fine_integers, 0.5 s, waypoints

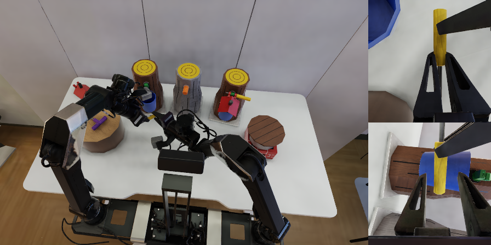R 345 129 128, 56 81 -17, 8 15 98, 36. L 330 165 130, 27 -49 -83, -76 -64 13, 12. Camera -154 -17 865, 55 4 -83, 10 -99 3
34525,12918,12757,6167,20498,17108,3619,33013,16503,12959,24756,-10880,6609,1192

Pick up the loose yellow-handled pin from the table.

34971,13498,12487,6265,20566,17105,0,33008,16493,12959,24754,-10883,6608,0
